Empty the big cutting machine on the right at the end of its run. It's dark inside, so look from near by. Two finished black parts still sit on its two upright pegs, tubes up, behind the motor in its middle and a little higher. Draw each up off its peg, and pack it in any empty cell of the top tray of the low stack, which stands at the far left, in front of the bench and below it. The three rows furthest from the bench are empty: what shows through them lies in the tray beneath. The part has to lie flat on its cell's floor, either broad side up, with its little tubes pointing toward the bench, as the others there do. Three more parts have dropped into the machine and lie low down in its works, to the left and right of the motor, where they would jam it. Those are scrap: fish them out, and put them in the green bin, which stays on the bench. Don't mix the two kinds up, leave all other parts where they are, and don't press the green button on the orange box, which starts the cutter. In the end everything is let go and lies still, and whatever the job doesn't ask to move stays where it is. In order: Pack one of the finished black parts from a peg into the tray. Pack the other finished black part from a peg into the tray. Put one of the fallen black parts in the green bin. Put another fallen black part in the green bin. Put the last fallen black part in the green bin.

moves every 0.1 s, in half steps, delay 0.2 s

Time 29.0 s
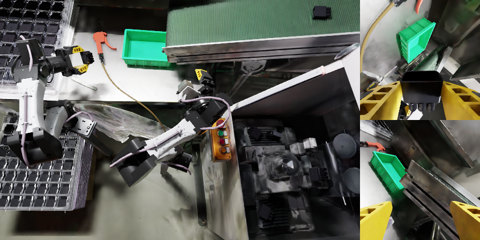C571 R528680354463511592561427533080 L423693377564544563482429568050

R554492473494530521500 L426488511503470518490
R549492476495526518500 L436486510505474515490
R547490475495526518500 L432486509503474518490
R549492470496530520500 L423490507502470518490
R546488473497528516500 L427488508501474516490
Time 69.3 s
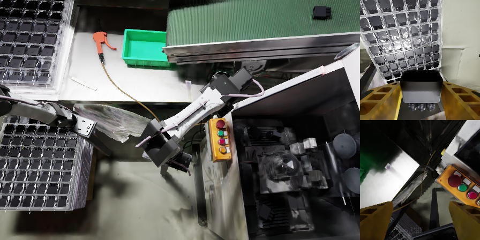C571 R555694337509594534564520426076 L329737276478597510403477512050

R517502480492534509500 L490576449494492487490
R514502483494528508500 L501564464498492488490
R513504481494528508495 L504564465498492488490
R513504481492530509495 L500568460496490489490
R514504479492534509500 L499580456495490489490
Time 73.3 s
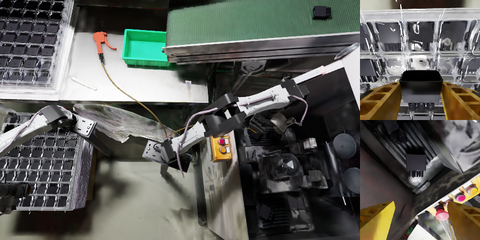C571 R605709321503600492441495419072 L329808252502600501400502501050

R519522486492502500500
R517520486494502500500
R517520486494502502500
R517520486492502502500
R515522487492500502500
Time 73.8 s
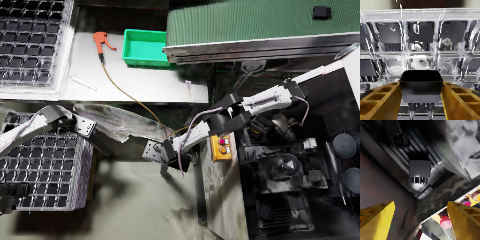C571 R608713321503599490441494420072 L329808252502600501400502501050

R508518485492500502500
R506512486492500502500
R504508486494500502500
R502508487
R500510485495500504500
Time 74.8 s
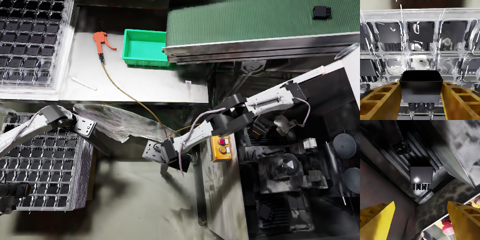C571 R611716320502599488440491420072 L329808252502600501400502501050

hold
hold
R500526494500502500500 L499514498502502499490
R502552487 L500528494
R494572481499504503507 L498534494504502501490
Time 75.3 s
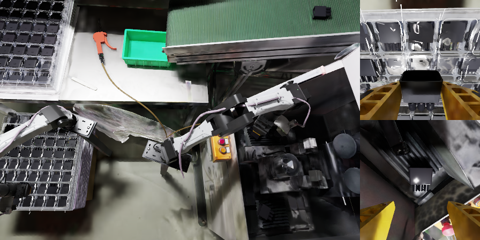C571 R612717320503599487440492420072 L330808252502600501400502501050

R485568479498502507506 L498528492
R484544488497502505500 L493514490
R485538492 L490510488
R486540494 L489512491
R486532494 L492512494
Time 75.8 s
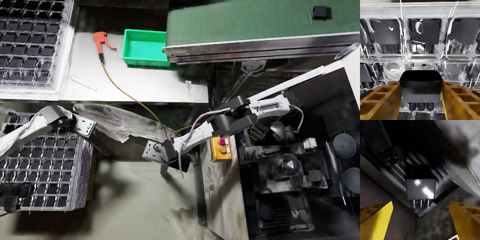C571 R613727317503599487439492421078 L331814252503600502400503501050

R486530494 L492508494
R488530495 L491502492
R486534496 L489498491
R486528496498500507500 L489498491
R486528496498500507500 L489498491
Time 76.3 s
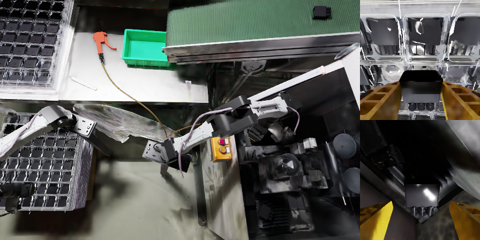C571 R613731317504599487439492421078 L331815252503600503400503501050

R488530495498500507500 L492498494
R489532497
R489532497
R486528496
R486522496
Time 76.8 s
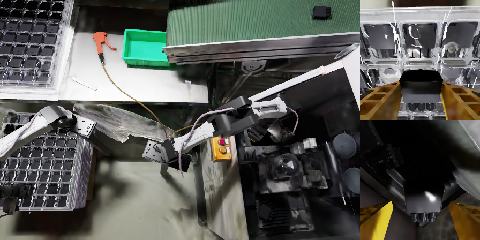C571 R613734317503599487439492421078 L329815250502600502400502502050

R486518496
R486518496
R486518496
R486518496
R489514497
R493508498
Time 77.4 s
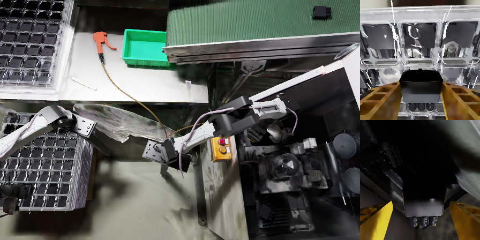C571 R613736317502599487439491421078 L329815251502600502400501502050

R496504499
hold
hold
hold
hold
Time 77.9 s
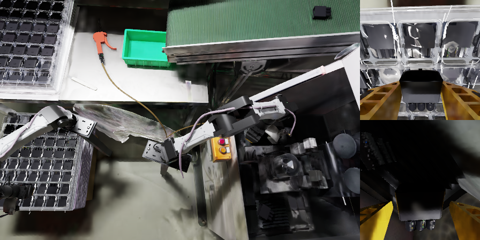C571 R612737317501599486439489421078 L329815251502600502400501502050

R500498500502500499460 L502504499
R500498500502500499460 L503508501
R500498500502500499460 L503510503
R501496502502500499460 L504512507501500497490
R501496502502500499460 L504512505
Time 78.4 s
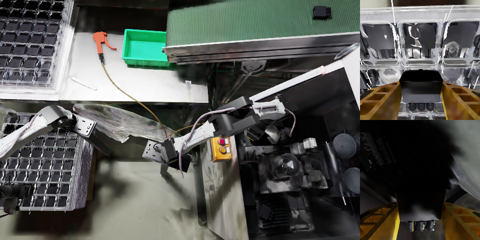C571 R612737317501599486439489422050 L330816251502600502400502502050

R501496502502500499460 L501512502
L498512501
L498512501
L498512501
L498512501
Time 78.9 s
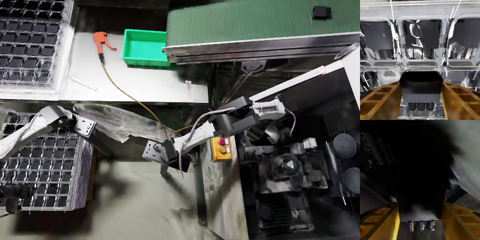C571 R612737317501599486439489422050 L330818251502600503400502502050

L498508501
L498504501
hold
hold
hold
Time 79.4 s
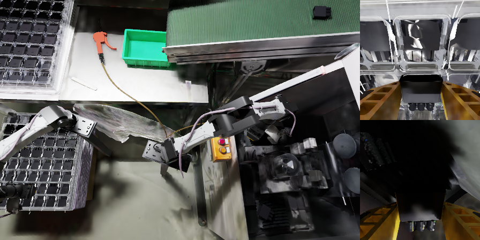C571 R612737317501599486439489421050 L330820251502600503400502502050

hold
hold
L498502501500500500514
L498502501500500500514
L499500503500500500512
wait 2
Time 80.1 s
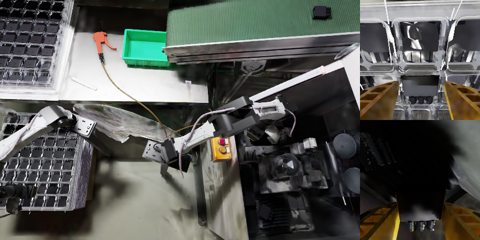C571 R612737317501599487439490421050 L329820251502600503400502502062

L503500503
R497468503 L503458503
R494440508 L503416503
R491408511 L497374497
R499384517504500486490 L483344480493502504500
R492380515505500482490 L477382472490502507500
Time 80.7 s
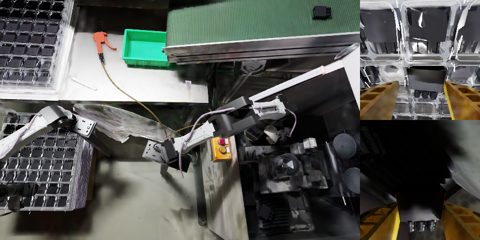C571 R609735316496599486440486422050 L332816254504600507400504502062

R481388514507500483490 L480426475491502505500
R473400513507500487490 L492464488
R479430515505500490490 L498478494
R473436515505498490490 L495478489
R462434512506498492490 L495478489
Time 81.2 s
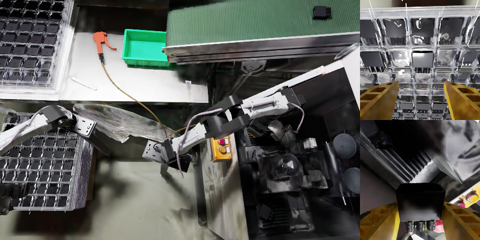C571 R604715316501599490439492421050 L330801252503600506400503502062

R446426508506496494490 L495478489
R456444505503498495490 L495480489
R449456512503492495490 L493484490
R438464515504488499490 L496490493
R424456518504482499490
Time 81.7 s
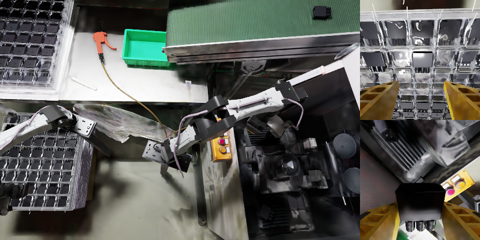C571 R597702316507600494440500420050 L330799251503600504400503502062

R444462515503486497490
R442470522505476496490
R433482527504468499490
R431486528503466501490
R430486532504458499490
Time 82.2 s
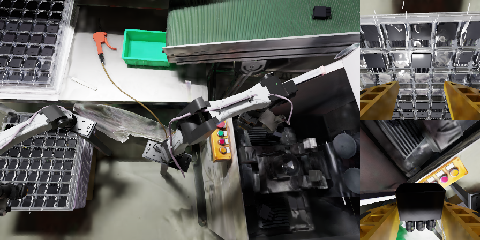C571 R585694318509600499447504415050 L330799251503600503400503502062

R429494533503454497490
R425502536502446499490
R430506537501444497490
R443512539501444497490
R449516537499444496490
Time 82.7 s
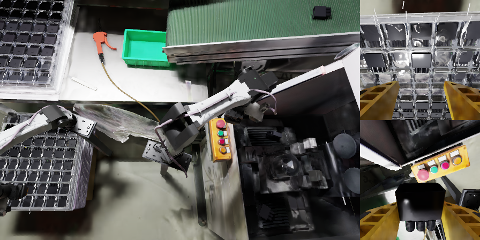C571 R570692324510599505472508404050 L330799251503600503400503502062

R455520537497444497490
R457522536495442497490
R458524534495442497490
R458524532495442497490
R455522531495442497490
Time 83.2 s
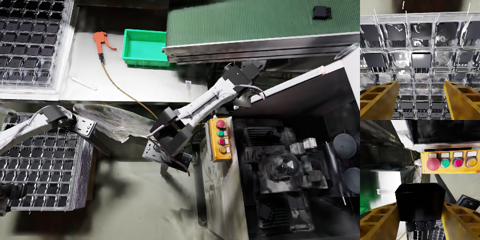C571 R560695331509599509507509401050 L330799251503600503400503502062

R455522529494442495490
R454522527494442495490
R453524525494444495490
R455524523496444495490
R454524521496444495490
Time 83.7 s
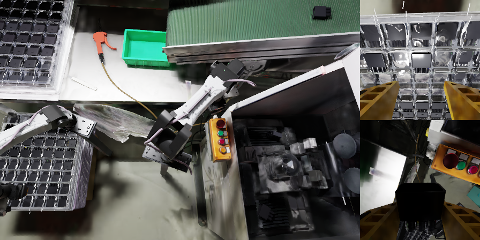C571 R551700337507599510542506410050 L330799251503600503400503502062

R453522517494442495490
R451522517494442495490
R451524517496442495490
R449524518496442495490
R444522522498444494490
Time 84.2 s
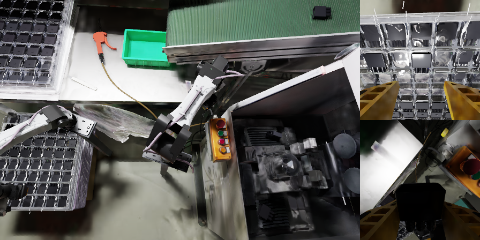C571 R542705340505599511571504430050 L330799251503600503400503502062

R437520526498444494490
R430518530498444494490
R426516531500444494490
R422514531500448494490
R419514528500452494490
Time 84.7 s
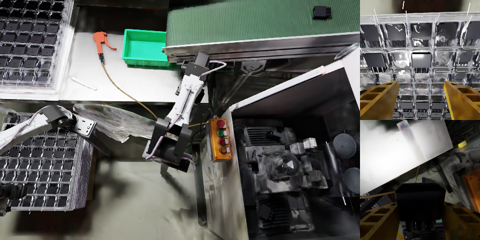C571 R529708346503599514592503461050 L330799251503600503400503502062

R435512520501464496490
R436512518499468496490
R430512518499468496490
R422512520501468496490
R421514521501470496490
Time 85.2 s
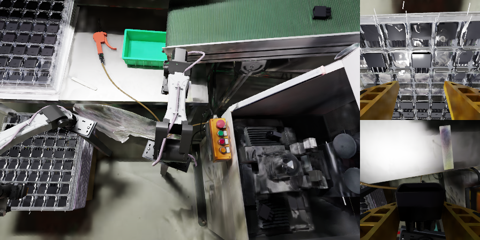C571 R513709351500598518599502489050 L330799251503600503400503502062

R421514523501472496490
R420514525501474496490
R444510522500484494490
R446504534503486495490
R440496550507486496490
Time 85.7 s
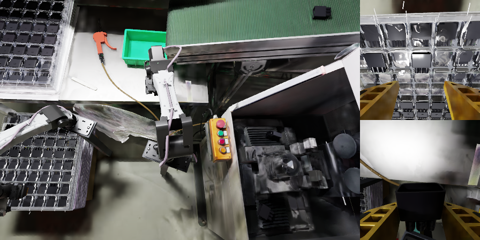C571 R495712354494598520599503515050 L330799251503600503400503502062

R427492562511484496490
R437494574512488498490
R449496585512494498490
R455498591512496498490
R466500565507498496490
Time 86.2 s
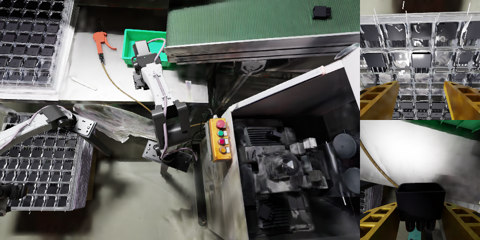C571 R485712363491597524597503525050 L330799251503600503400503502062

R479500567507500496490
R488502581510502497490
R489504600511504496490
R495506577507504496490
R502504579507506496490
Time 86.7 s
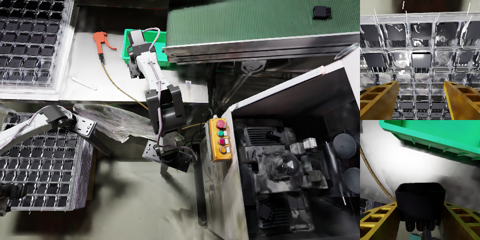C571 R479712378489595529597503526050 L330799251503600503400503502062

R503500589509506495490
R502500606511506496490
R503504583509506495490
R502506581509506495490
R502504587509506495490
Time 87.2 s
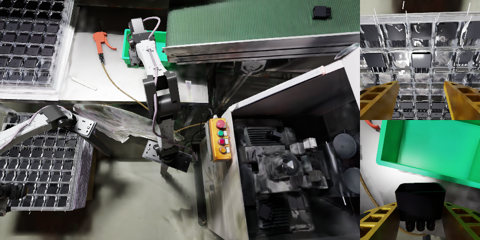C571 R478713392489594533597503523050 L330799251503600503400503502062

R502506602510508497490
R506510580507506496490
R505516578507506496490
R503518585507506496490
R504522599507508496490
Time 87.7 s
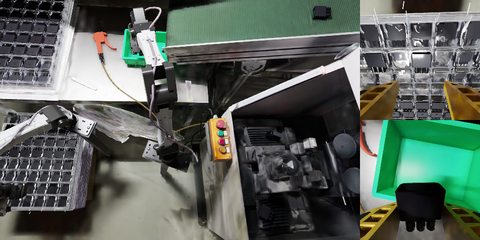C571 R478713407489592538598503520050 L330799251503600503400503502062

R506524572503508495490
R508544552500508494490
R510560545498508494490
R512576545498510494490
R514580539496510493490
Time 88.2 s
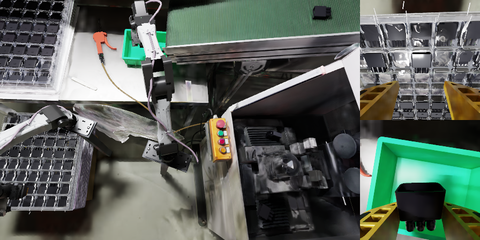C571 R477717420490590542598503518050 L330799251503600503400503502062

R513572529494510494490
R508546525498508494490
R506536525501508496490
R508532527503508497490
R508538525501508496490
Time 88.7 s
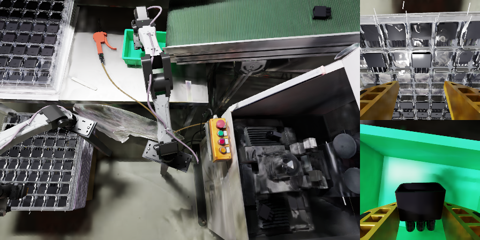C571 R479727423492592538599502516050 L330799251503600503400503502062

R510542520496508495490
R510544518496508495490
R508538518499508496490
R508534518499508496490
R508536518499508496490
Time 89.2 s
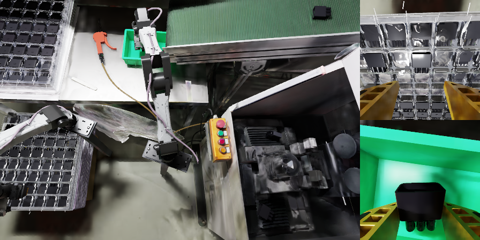C571 R479731425492592538599502515050 L330799251503600503400503502062

R507532517499508496490
R507526515501508496490
R507520517501508496490
R507520515501506496490
R506520513501506496490
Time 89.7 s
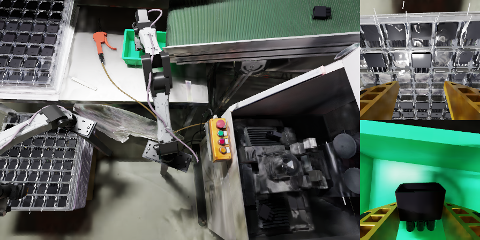C571 R479733425492592538599503514050 L330799251503600503400503502062

R506520513499506496490
R505518511499506496490
R504510505
R503502501
hold
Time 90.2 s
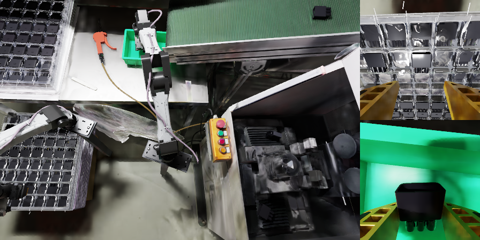C571 R480736427494592538599501512050 L330799251503600503400503502062

hold
hold
hold
hold
hold
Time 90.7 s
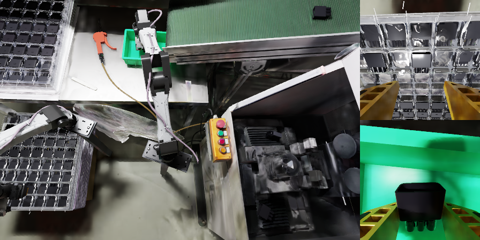C571 R480735427495592538599501511050 L330799251503600503400503502062

hold
hold
R498500501500498500515
R498500501500498500515
R497500499500498500513
hold
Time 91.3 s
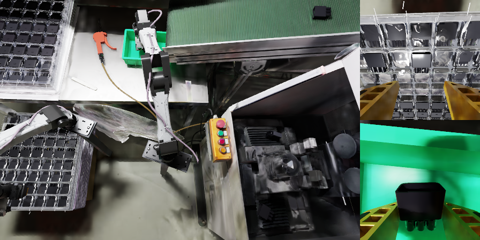C571 R480736427495592538599501511057 L330799251503600503400503502062

hold
hold
R495456485503496501500
R492412473506492500500
R488376447509490501500
R487342433513488502500
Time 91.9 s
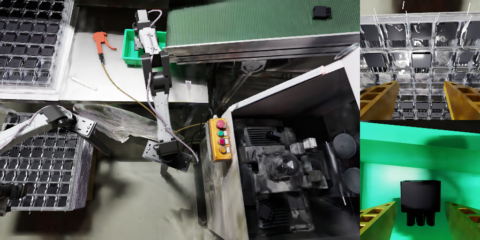C571 R481736426496593537599500511063 L330799251503600503400503502062

R484368448514488504500
R483412440509488503500
R488464420498488501500
R490484402494488500500
R488472428498490501500
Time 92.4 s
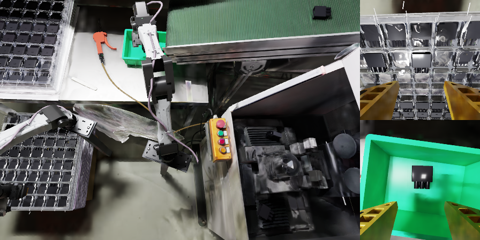C571 R481717417494592540599500514063 L330799251503600503400503502062

R489460430503490503500
R490462421501490502500
R491470404499490503500
R488472428501490502500
R489476426499490503500
